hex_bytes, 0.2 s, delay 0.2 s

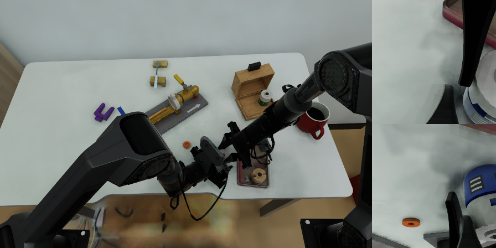R 95 677 263, -55 83 -12, 21 0 -98, 39. L 90 707 257, 67 56 48, 58 -1 -81, 65. Camera 728, -3 87 48, 100 3 0

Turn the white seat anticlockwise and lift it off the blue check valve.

800800800800800800FFF7FC7F6803800800800570
